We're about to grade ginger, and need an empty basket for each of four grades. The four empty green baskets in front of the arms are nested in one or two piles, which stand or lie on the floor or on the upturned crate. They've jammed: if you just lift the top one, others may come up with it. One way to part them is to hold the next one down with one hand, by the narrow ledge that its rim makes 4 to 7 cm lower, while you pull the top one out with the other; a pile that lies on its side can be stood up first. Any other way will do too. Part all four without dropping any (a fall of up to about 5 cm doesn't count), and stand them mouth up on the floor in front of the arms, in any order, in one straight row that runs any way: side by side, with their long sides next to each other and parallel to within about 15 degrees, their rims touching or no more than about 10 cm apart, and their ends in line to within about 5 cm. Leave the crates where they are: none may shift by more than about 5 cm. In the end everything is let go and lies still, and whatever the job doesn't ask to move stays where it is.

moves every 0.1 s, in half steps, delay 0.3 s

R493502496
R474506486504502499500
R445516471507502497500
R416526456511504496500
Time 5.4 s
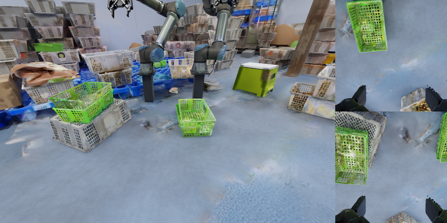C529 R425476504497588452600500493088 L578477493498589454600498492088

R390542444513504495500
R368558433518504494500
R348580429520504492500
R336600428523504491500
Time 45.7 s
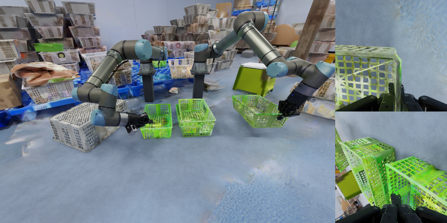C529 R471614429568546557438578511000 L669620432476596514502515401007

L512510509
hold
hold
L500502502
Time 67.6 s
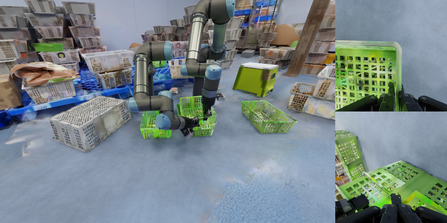C529 R542626435568547556438578511000 L551617436500599515501515401007

R489492487 L498480502
R486490482 L498472502502500502493
R485494484 L498472502
R485494484 L500472500503498503493
R485494484 L500472498
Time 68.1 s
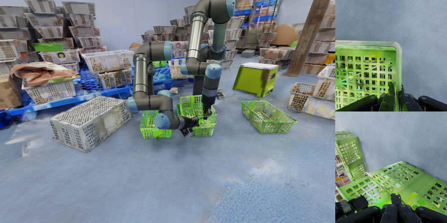C529 R541624432568547556438578511000 L550615437499599515501515401007

R488490489502500498540 L500472498503498505493
R492486492502500498540 L498472500
R495482497500500500540 L500472498
R498480498500500500539 L498472500502500502493
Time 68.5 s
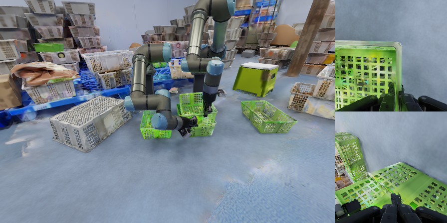C529 R538622429568546556438578511001 L550610437498598517502517402007

R500472498500500500527 L498472500
R500472498500500500514 L500472500501500504493
R500472498 L500472498
R500472498 L500472498502498502493
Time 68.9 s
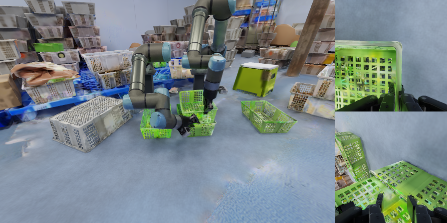C529 R537619429568546557438578511051 L550605436496598518502518402007

R500472498 L498472498503498503493
R500472500 L500472500
R500482500 L500476500
R500490500 L500482500
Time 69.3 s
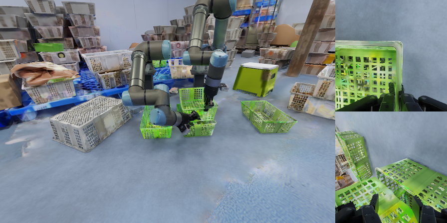C529 R537614429569546556438578511053 L550600436494598519502519402007

L500490500
L500490500502500502493
L500490500
L500490500
